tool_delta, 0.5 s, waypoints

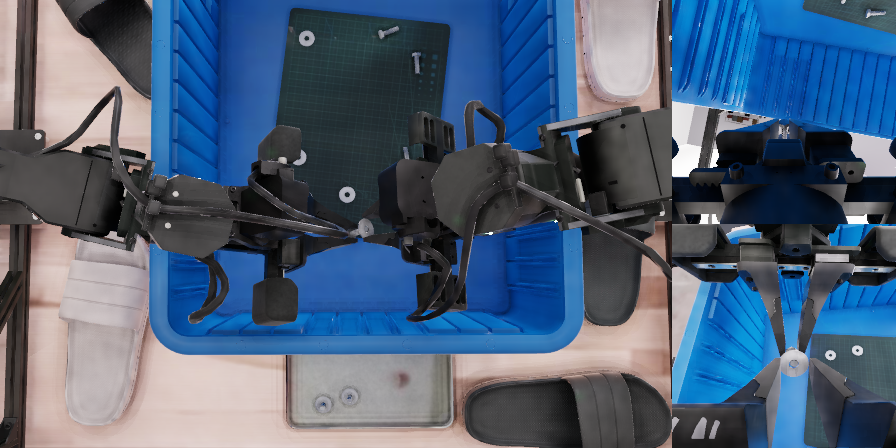R 25 626 37, -72 68 -14, -3 18 98, 20. L -5 649 32, 90 43 -8, 0 18 98, 10. Camera 861, -2 100 6, 100 2 0

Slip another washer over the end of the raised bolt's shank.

R501500505496486500480 L499500500500500500490
